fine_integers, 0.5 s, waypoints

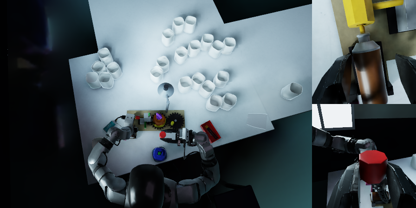R 231 -50 280, 9 99 8, 100 -9 0, 28. L 320 120 39, 38 -10 -92, -18 -98 4, 52. Camera 77 -22 1150, 33 0 -94, -1 -100 0
23129,-5012,28025,-12078,-11073,-13134,2822,31961,11959,3877,30001,-2534,6008,5202

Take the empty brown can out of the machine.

23111,-5029,28028,-12093,-11140,-13118,0,32344,12487,3631,30862,-163,5808,944
